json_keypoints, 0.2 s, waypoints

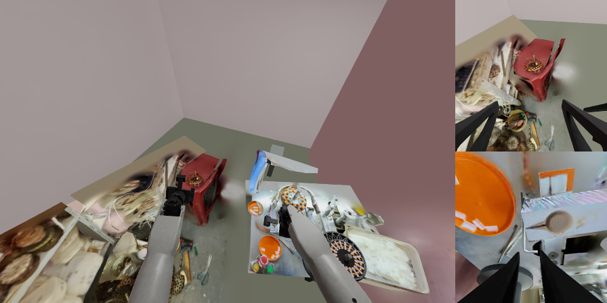R 423 -230 53, -4 -16 -99, 95 -30 1, 29. L 608 297 144, 79 10 -60, 0 -99 -16, 89. Base. Camera 158 59 868, 72 0 -70, 0 -100 0
{"right": {"points": [427.0, -210.1, 171.6, 399.3, -222.5, 53.0, 445.8, -237.0, 53.7]}, "left": {"points": [512.8, 285.3, 216.5, 607.8, 242.8, 135.6, 608.1, 350.8, 153.1]}, "base": [0.0, 0.0, 0.000]}

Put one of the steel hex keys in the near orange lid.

{"right": {"points": [429.1, -208.4, 171.0, 400.7, -220.6, 52.3, 448.5, -235.6, 53.0]}, "base": [0.0, -0.1, 0.000]}
